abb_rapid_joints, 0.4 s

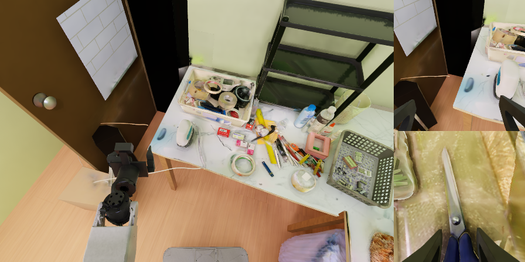R joints 38 -19 -55 76 -17 -34 30, 71 -815 23, 44 -31 -84, -57 -82 0, 35. L joints -30 4 4 -127 3 26 0, 455 258 248, 94 2 -33, 1 -100 -3, 89. Torso joints -170. Base. Camera 162 60 835, 53 -1 -85, 0 -100 1
T_ROB_R: MoveAbsJ [37.8,-19.3,-55.2,76.2,-16.7,-33.7,30.2], vmax, fine, tool0;
T_ROB_R: g_MoveTo 35.4;
T_ROB_L: MoveAbsJ [-29.9,4.0,3.6,-126.5,3.2,26.1,0.1], vmax, fine, tool0;
T_ROB_L: g_MoveTo 89.3;
Set_torso [-170.0];
Set_base [0.0,0.0,0.0];

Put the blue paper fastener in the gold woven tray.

T_ROB_R: MoveAbsJ [39.5,-18.8,-57.0,81.4,-17.2,-36.9,30.5], vmax, fine, tool0;
T_ROB_R: g_MoveTo 36.1;
T_ROB_L: g_MoveTo 89.2;
